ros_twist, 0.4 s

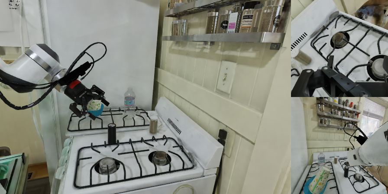R 401 81 187, 65 -50 -56, -75 -55 -38, 82. Camera 260 -556 470, 44 84 -32, 89 -45 6

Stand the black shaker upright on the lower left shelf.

twist: {linear: {x: -0.011, y: 0.057, z: -0.072}, angular: {x: -0.44, y: -0.03, z: 0.58}}
gripper: {position: 0.082}
